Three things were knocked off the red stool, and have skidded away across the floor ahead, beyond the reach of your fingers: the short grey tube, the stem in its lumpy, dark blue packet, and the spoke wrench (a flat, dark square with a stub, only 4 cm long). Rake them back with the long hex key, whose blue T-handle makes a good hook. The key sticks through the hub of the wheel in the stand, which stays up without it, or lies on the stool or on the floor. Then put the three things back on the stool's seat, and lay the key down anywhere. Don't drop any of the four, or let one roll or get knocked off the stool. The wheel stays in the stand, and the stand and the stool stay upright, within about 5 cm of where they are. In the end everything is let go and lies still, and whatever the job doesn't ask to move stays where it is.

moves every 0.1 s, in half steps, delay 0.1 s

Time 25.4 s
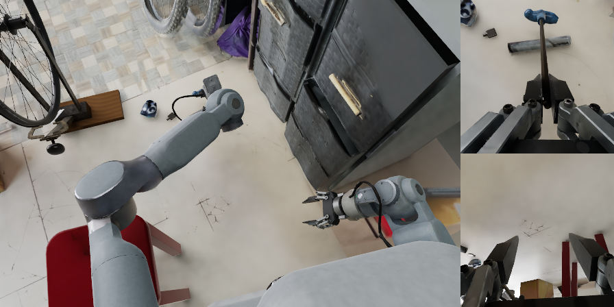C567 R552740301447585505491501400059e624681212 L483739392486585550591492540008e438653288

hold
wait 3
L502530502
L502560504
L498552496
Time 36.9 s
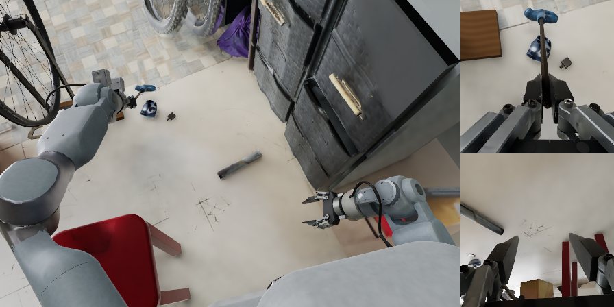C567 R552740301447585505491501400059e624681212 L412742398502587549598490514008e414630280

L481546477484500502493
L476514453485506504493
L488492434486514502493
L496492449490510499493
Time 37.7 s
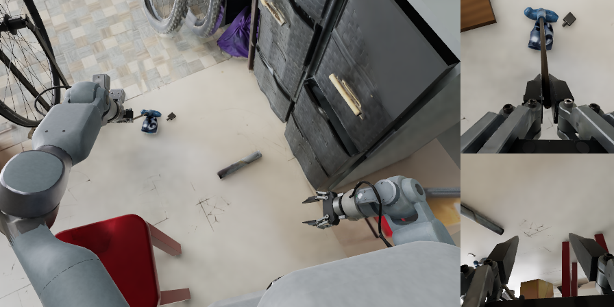C567 R552740301447585505491501400059e624681212 L410744382507595529600493500008e414625281

L503502430496506502493
L510504431496506498493
L520502432496506498493e471460470
L519500428e473454471
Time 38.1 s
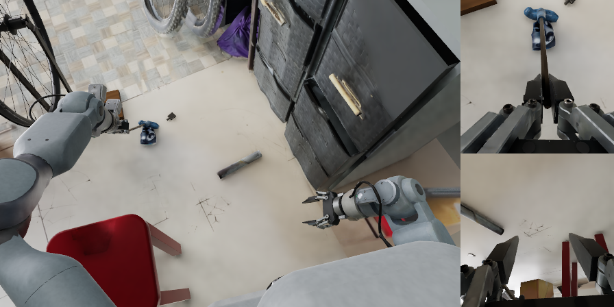C567 R552740301447585505491501400059e624681212 L410744370507596527600494497008e407619275

L513500429494502501493
L515502429492502501493
L518498436494502499493
L515500441
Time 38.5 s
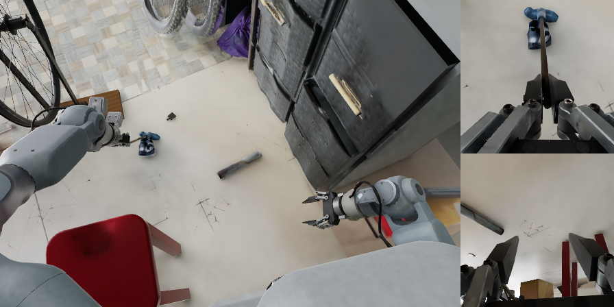C567 R552740301447585505491501400059e624681212 L412743356506597524600495496008e402611269

L514500455e497470492
L513500463496502500493e504466502
L506500466494502501493
L506502470
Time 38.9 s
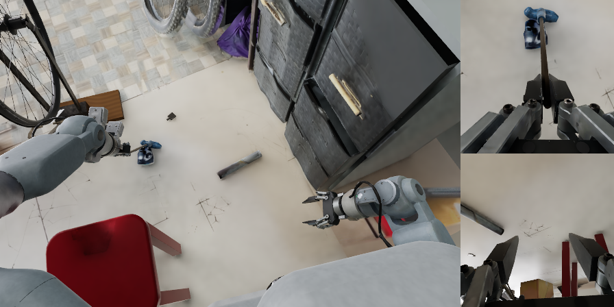C567 R552740301447585505491501400059e624681212 L413742350507597523600494496008e401606267

L505502474
L503502476e507476507
L504500480e513472512
L502500480
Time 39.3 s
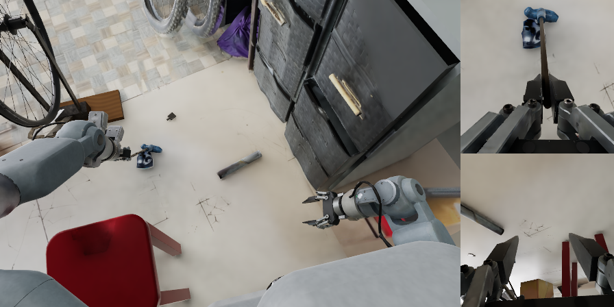C567 R552740301447585505491501400059e624681212 L414742346507597522600494497008e401604266

L504502480496502502493
L504502482
L501504488
L501504490e507490507
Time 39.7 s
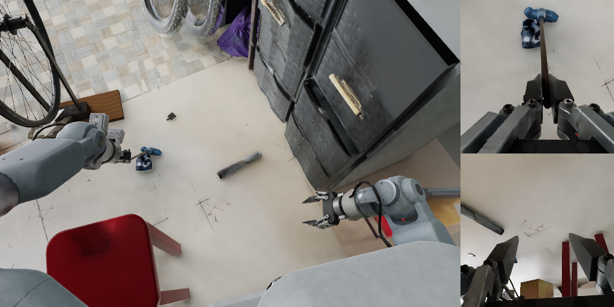C567 R552740301447585505491501400059e624681212 L414742344506598521600495496008e402601267

L501504492e507490507
L501502494
L503502494
L503502494
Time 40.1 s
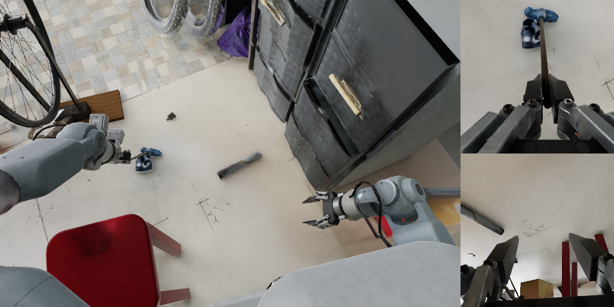C567 R552740301447585505491501400059e624681212 L414742344506598521600495496008e402600268

L503502494
hold
hold
hold
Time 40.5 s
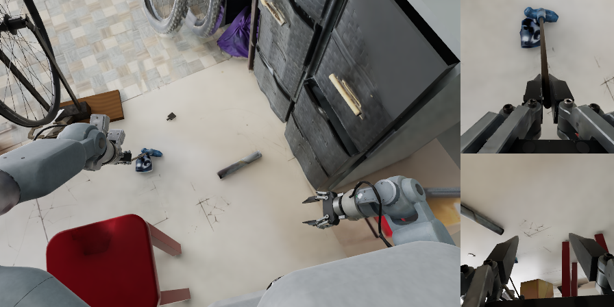C567 R552740301447585505491501400059e624681212 L415742343506598521600494496008e402600267

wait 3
L501470508504498498493
L502442514508498499493
L515436544516494498493
L533448562520488498493
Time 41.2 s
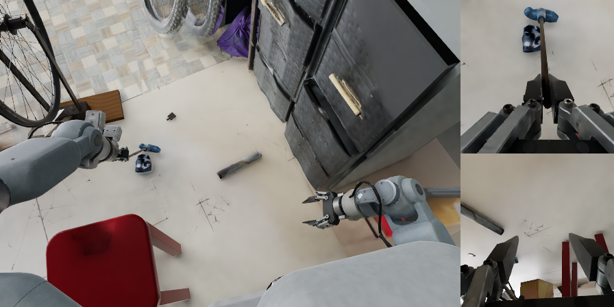C567 R552740301447585505491501400059e624681212 L414735346506597525600495497008e401597265

L542480568516484500493
L544506566510484501493
L541520563508484503493
L532520564508482503493
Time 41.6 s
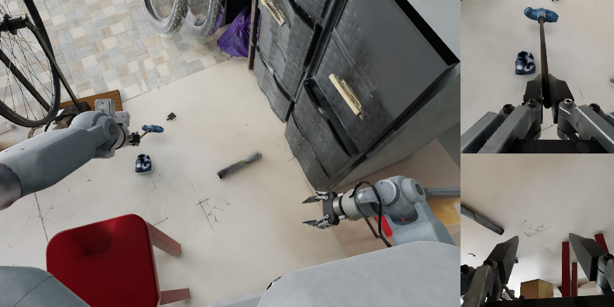C567 R552740301447585505491501400059e624681212 L423733360501594535599495511008e405599271

L534520565506480503493
L534522567506480503493
L536516569506478501493
L532514568504476500493
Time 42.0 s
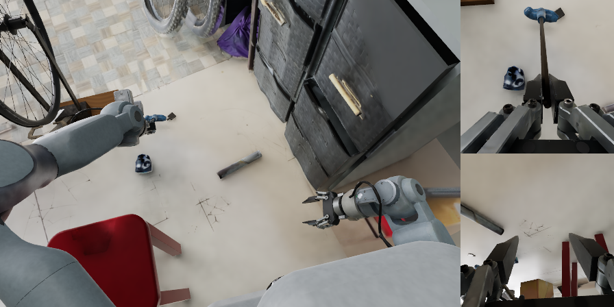C567 R552740301447585505491501400059e624681212 L429737370494593537597496524008e412605279

L534510571504478502493e534560534
L534502569504478500493e527564525
L535496561505478495493
L530492554504480497493
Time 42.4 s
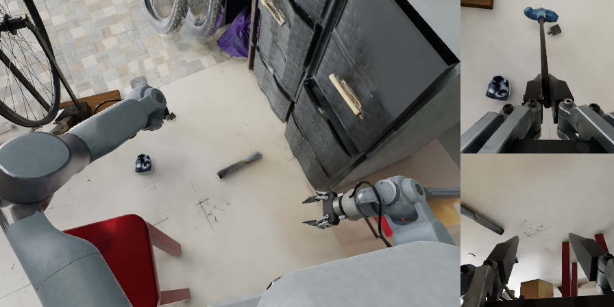C567 R552740301447585505491501400059e624681212 L436739382488592537592497539008e419615286

L519492545504484498493
L511496529504490498493e502544498
L505492523504492498493e493546491
L512494518503490494493
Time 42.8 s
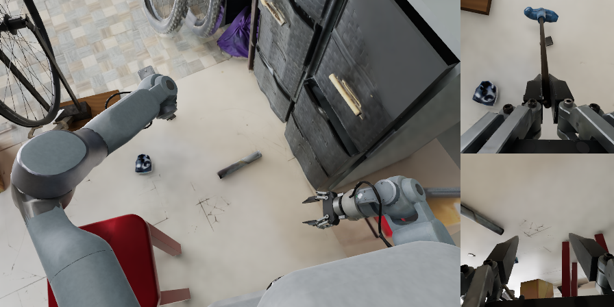C567 R552740301447585505491501400059e624681212 L439737389485591537588495547008e424620289

L513490522502492496493
L510492519502494498493
L506494515e500530496
L504494515502494500493e499536494
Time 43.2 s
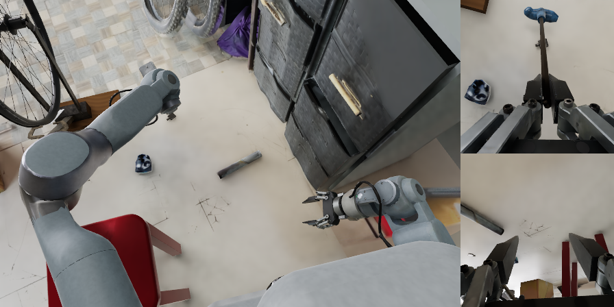C567 R552740301447585505491501400059e624681212 L442736392484591538586494550008e425624290

L509496511502492496493
L506494515502494496493
L505496511
L501498506
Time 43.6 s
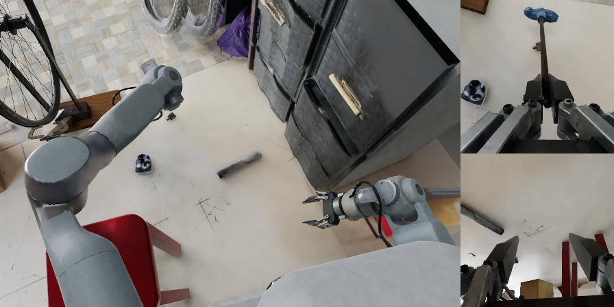C567 R552740301447585505491501400059e624681212 L443735394485591538584492554008e425628289

Le498514496
Le498514496
hold
hold
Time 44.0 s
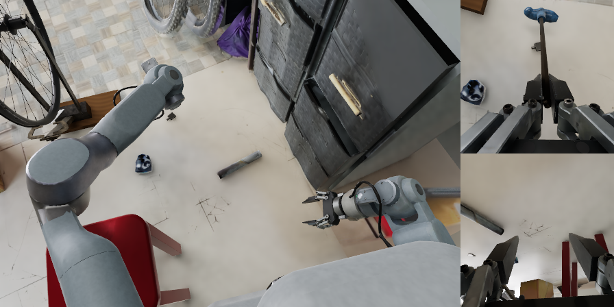C567 R552740301447585505491501400059e624681212 L443735394485591538584492553008e425629289

L498498502
L498498502
hold
hold
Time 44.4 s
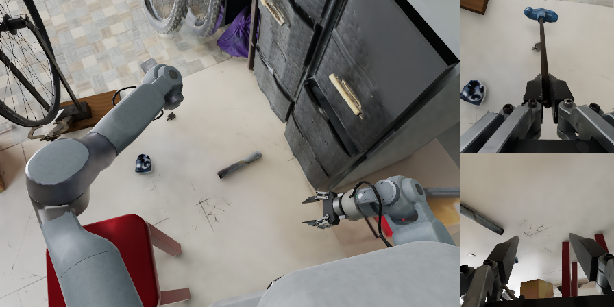C567 R552740301447585505491501400059e624681212 L443735395485591538584492554008e425629289

hold
hold
L499530506494502499493
L498560514490502497493
L495546511492500497493
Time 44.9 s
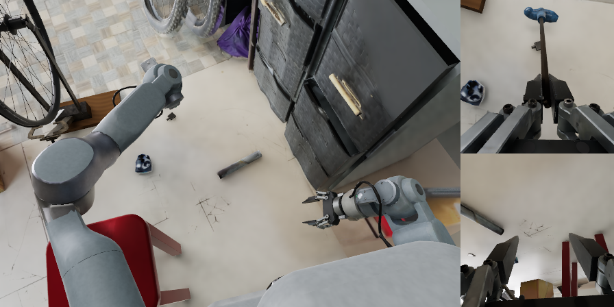C567 R552740301447585505491501400059e624681212 L444740396487593535585492553008e429633290

L487544505494498499493e530540506
L491554505494498497493e539548507
L515550478493498495493
L515522462
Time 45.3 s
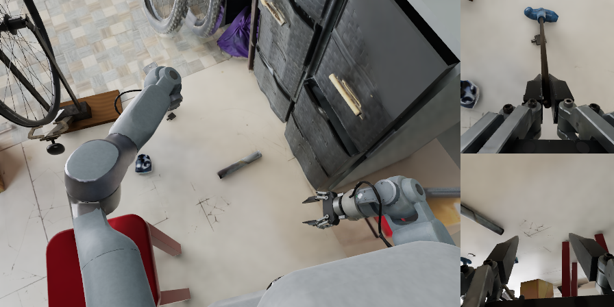C567 R552740301447585505491501400059e624681212 L443749396488594531584493553008e434639292

L524504449496500498493
L540502440495504495493
L546498437493504495493
L547496431493504495493e459514469
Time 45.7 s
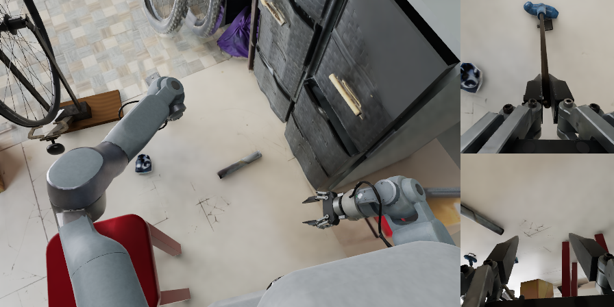C567 R552740301447585505491501400059e624681212 L446750384488595528583494555008e427639287

L536498456497504496493e473520475
L538500456497502496493
L539496442495502495493
L535498444495502495493
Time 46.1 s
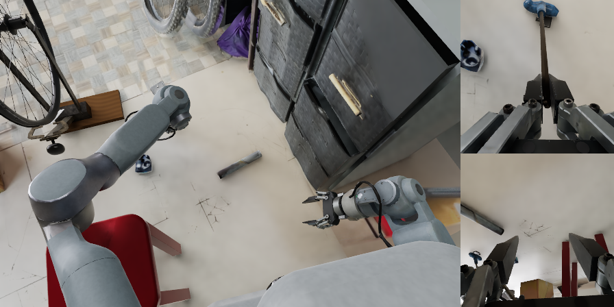C567 R552740301447585505491501400059e624681212 L451749376490596525584494555008e421641283

L535498444494502497493e477516473
L538498436494502497493e476522469
L539498442497502496493
L537498444497502496493
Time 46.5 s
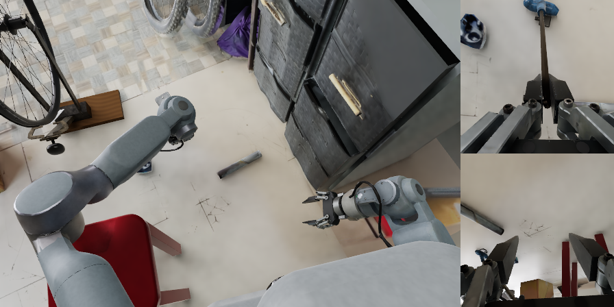C567 R552740301447585505491501400059e624681212 L457748363491597522583495555008e416643278

L535498446497502496493
L530498451
L525500461496502498493e492516483
L522500468e496518485
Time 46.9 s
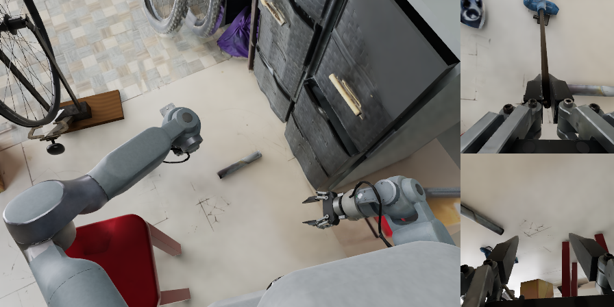C567 R552740301447585505491501400059e624681212 L461748354492598520583495555008e413644274

L520500472
L515500476
L513500479
L512500483498502498493
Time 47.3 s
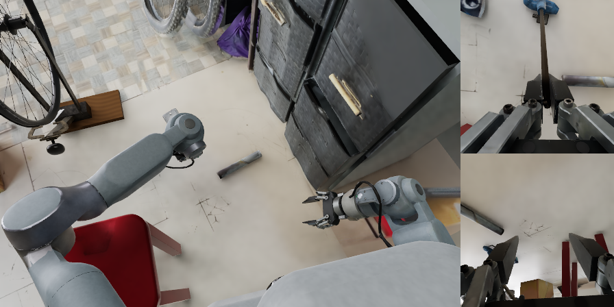C567 R552740301447585505491501400059e624681212 L464748350493598520583495555008e412646272

L510500483
L510500485
L510500483
L510500487
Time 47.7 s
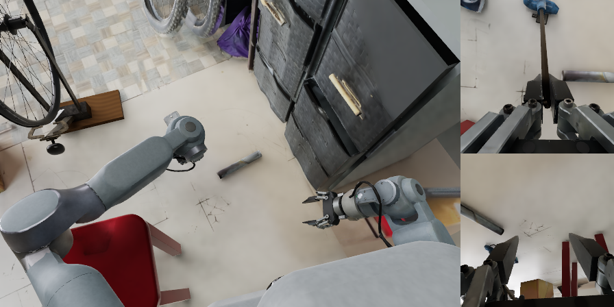C567 R552740301447585505491501400059e624681212 L465747347494598519584494555008e411646271

L505502493
L505502495
L504502497
L502502496
L502502496
L502500496
hold
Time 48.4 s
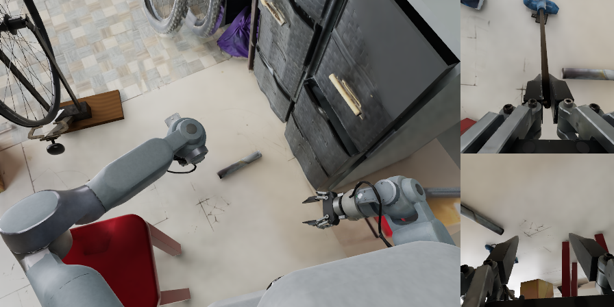C567 R552740301447585505491501400059e624681212 L466747346494598519584494554008e411646271

hold
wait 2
L496482516508498503493
L492462533517496506493
L499478554521502511493
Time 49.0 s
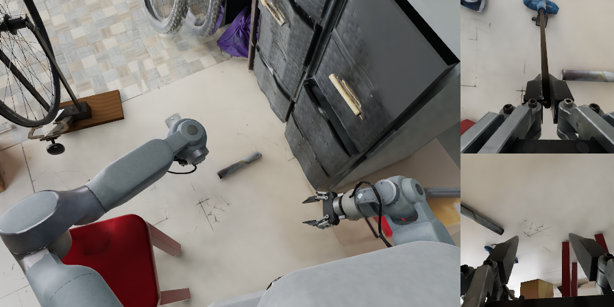C567 R552740301447585505491501400059e624681212 L464744349491597524583493555008e412646272

L510508566521508513493
L517526562519510512493
L509532560517508512493
L509536560515508512493
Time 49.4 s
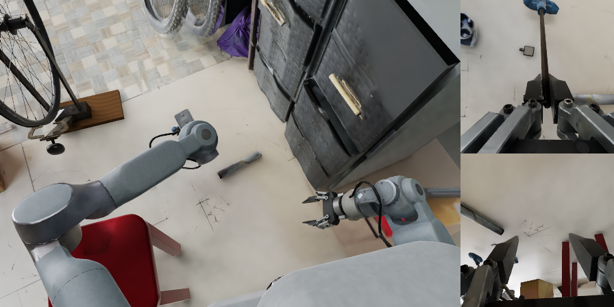C567 R552740301447585505491501400059e624681212 L467746361486592537587493549008e416647275

L509538561514510514493
L503524539509506509493e529526510
L504528537509504507493e530530506
L508538551513506510493
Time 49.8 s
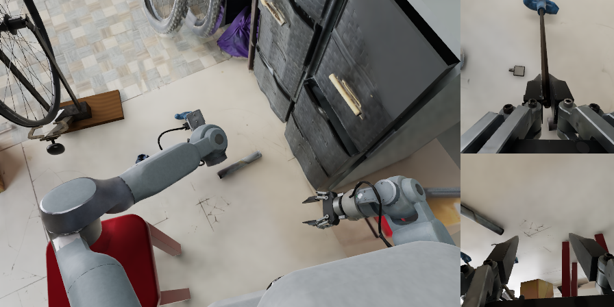C567 R552740301447585505491501400059e624681212 L469753371482587546590496543008e423652279

L514544554515510512493
L505558529509506509493
L499570506503500504493
L500568498502500504493
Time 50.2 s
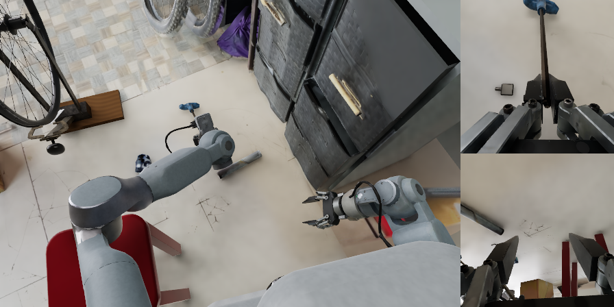C567 R552740301447585505491501400059e624681212 L472765378479581555592498538008e433659281

L503564492e532546484
L502572482e531552478
L503574476
L500566482
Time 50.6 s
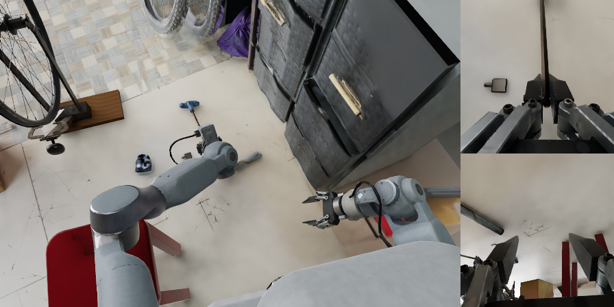C567 R552740301447585505491501400059e624681212 L473777376479581555593499538008e439667279

L497556488
L497550488
L497540492
L497532494e520522486
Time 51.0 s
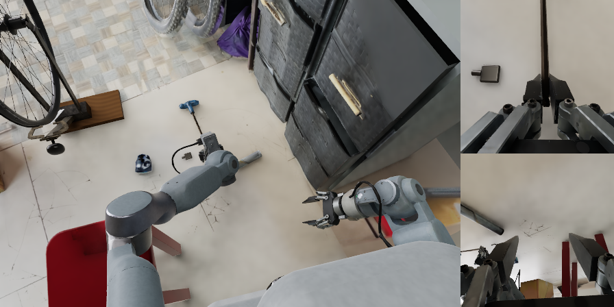C567 R552740301447585505491501400059e624681212 L474786375479581555593498538008e444671277

L497526496e518522486
L499524494
L498518496
L498516498
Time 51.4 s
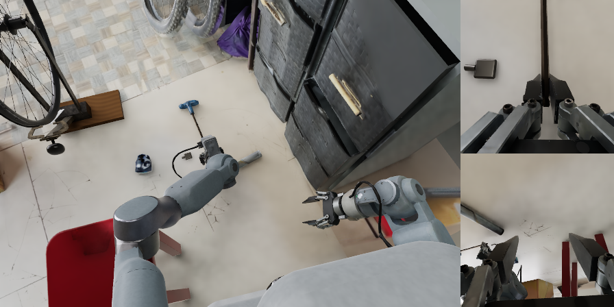C567 R552740301447585505491501400059e624681212 L474791374479581555593499538008e447675276

L498516498
L498516498
L498514498
L498510498500500500526
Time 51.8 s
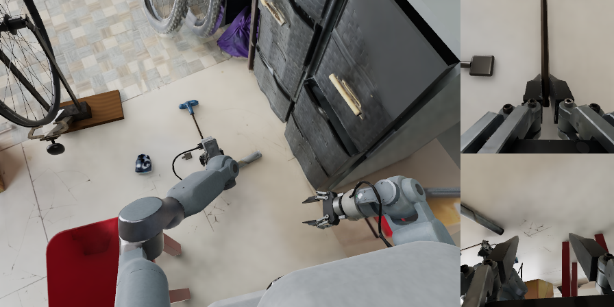C567 R552740301447585505491501400059e624681212 L474793374479581555592499538008e449676275

L498504498500500500526
L500502500500500500521
L500500502500500500506
hold
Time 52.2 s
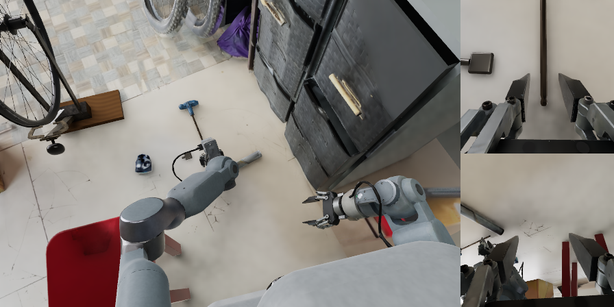C567 R552740301447585505491501400059e624681212 L473794374479581555592499538032e449676275

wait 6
L503476494500500500507
L506450487500500500507
L488446482496504498514
L471454476489508493511
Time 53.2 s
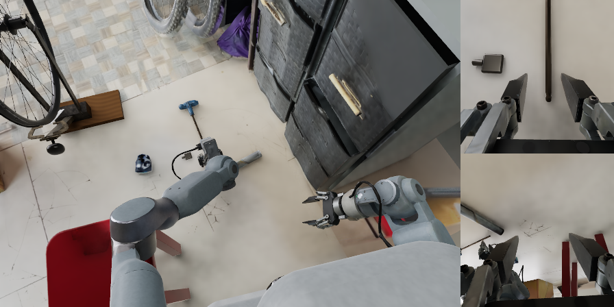C567 R552740301447585505491501400059e624681212 L472788371479582553593499537042e442673274

L442476479485508492514
L437490486485508494509e442484477
L455498488490504497506e466496480
L461510493493502495507
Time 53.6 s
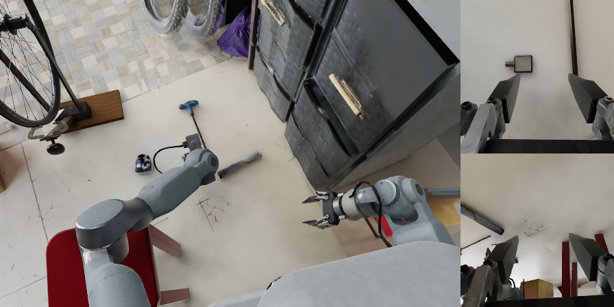C567 R552740301447585505491501400059e624681212 L461785368484587546594500533055e431669272

L465522494489506495506
L456516501492502499500
L467518508
L485526508
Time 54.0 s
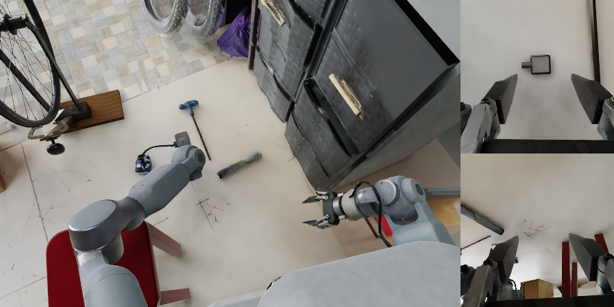C567 R552740301447585505491501400059e624681212 L455788367488590542595499530061e429668271

L489526507
L490520501
L492516501
L496516503
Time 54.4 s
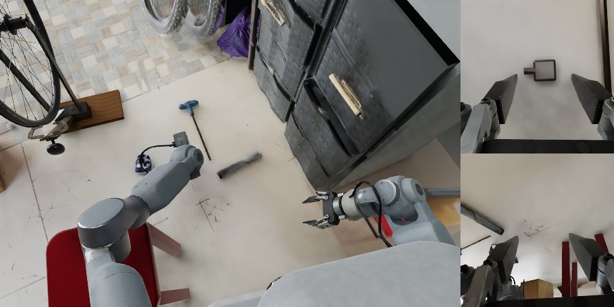C567 R552740301447585505491501400059e624681212 L454792369488590542595499530061e432669273

L496516503
L494514501
L494514501
L496514502
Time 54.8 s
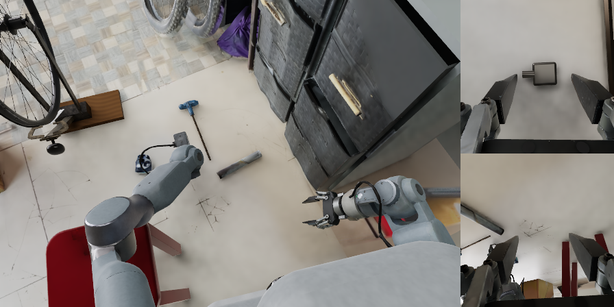C567 R552740301447585505491501400059e624681212 L454795370488590542595499530061e435670274

L496510500
L496506498498500500460
L496504498498500500460
L498502500500500500460e501508494
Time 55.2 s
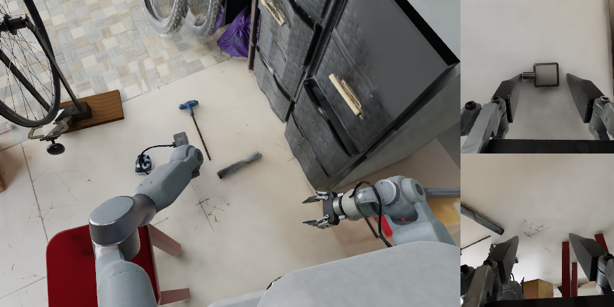C567 R552740301447585505491501400059e624681212 L453796370488590541595499530045e437671274

L500500500500500500460e501508492
L500502496500500500460
L498500498500500500460
hold
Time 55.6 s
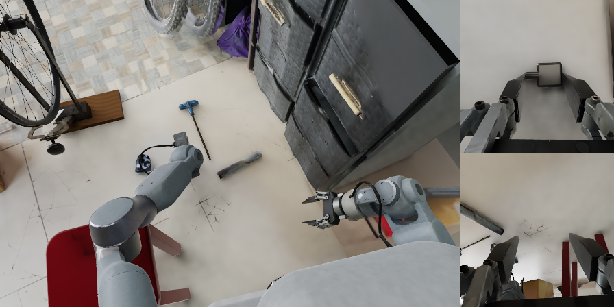C567 R552740301447585505491501400059e624681212 L453796370488590541595499530040e437672273

hold
hold
hold
hold
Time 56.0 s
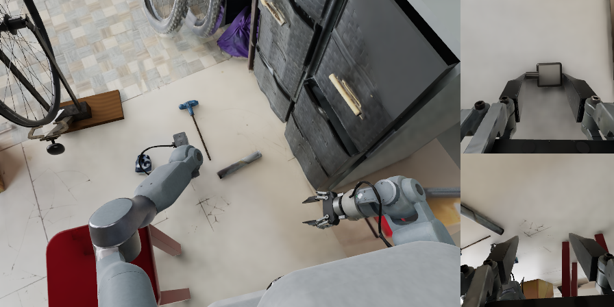C567 R552740301447585505491501400059e624681212 L453796370488590541595499530040e435671273

L500466498
L502432496
L513404512502512504490
L526394519501522506490
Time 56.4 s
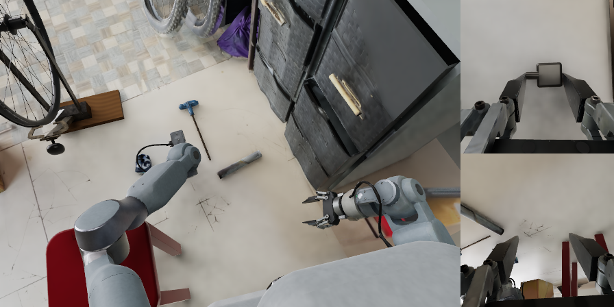C567 R552740301447585505491501400059e624681212 L452786369487591540596502528040e430668272

L527416527499530510490e476466511
L520444531498536516490e495472522
L518456530498536516490
L516454530498536516490
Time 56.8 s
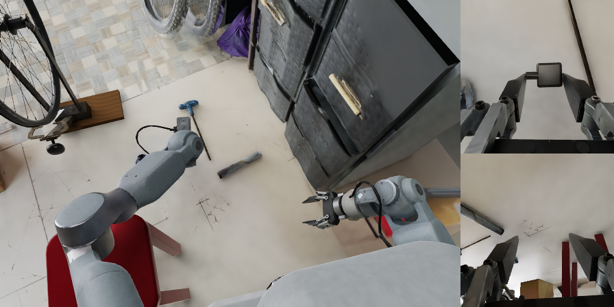C567 R552740301447585505491501400059e624681212 L455773374487590541599512505040e425660275

L511452528498536516490
L511454526498536516490
L508454521498536516490e496434536
L504454519498536516490e496426536
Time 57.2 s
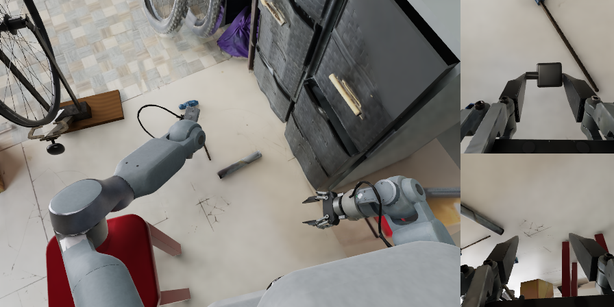C567 R552740301447585505491501400059e624681212 L457764379488590542595522479040e424651280

L498450518498538516490
L499452512498538516490
L491452505500536514490
L488452501498538514490e486416516
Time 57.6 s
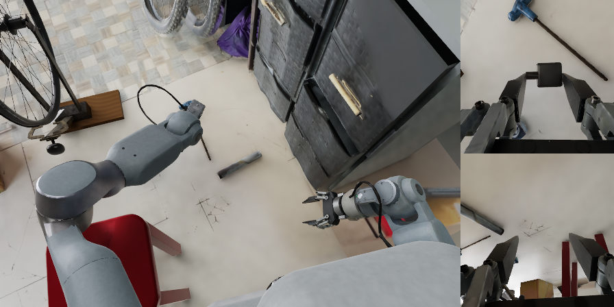C567 R552740301447585505491501400059e624681212 L458755381490589544584531456040e422639284

L483450492499538512490e486404514
L477444493501538512490
L471450476499538510490
L469450470497540508490
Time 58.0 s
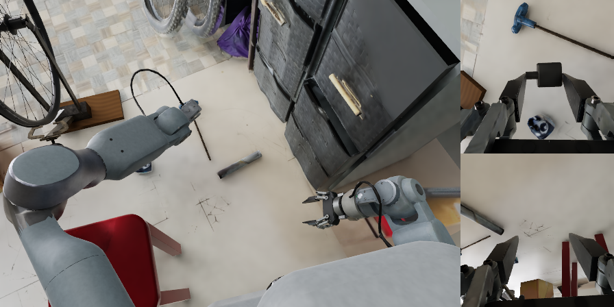C567 R552740301447585505491501400059e624681212 L454744379496589546563537432040e417620284

L463448455495538505490e467412472
L460446449496538502490e462412461
L458454445496534502490
L460462445496526500490
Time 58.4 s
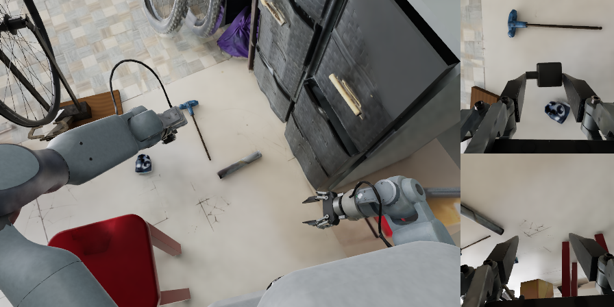C567 R552740301447585505491501400059e624681212 L447735370506590543544536418040e410607278

L471464444494526497490
L480478467496514500490
L480478469496512500490
L478474451494520497490
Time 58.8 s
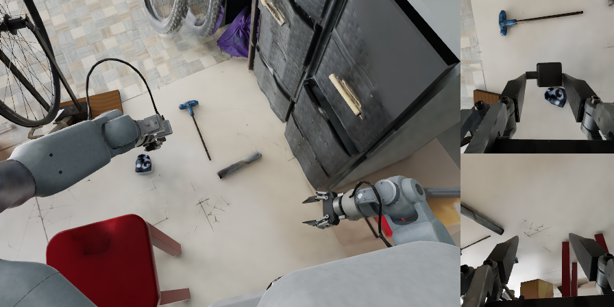C567 R552740301447585505491501400059e624681212 L442730361513591539531533411040e404599269

L463468443495520495490e463480439
L477478461496512498490e471492454
L481478461496512498490
L482472447495518495490
